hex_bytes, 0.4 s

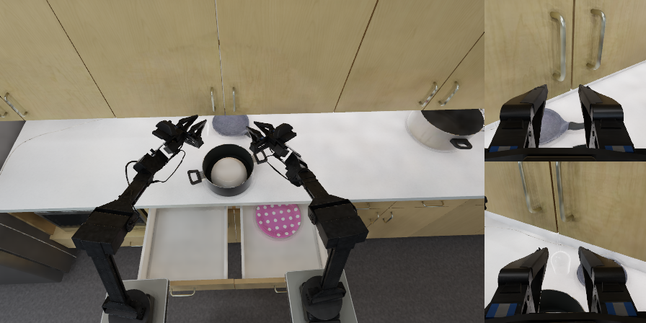R 31 789 664, -61 6 79, 79 5 61, 34. L -161 765 675, 55 1 83, 83 0 -55, 35. Camera 1179, -1 84 54, 100 1 0

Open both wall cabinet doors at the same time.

8777F185A81783E7877ED800800800800800800806
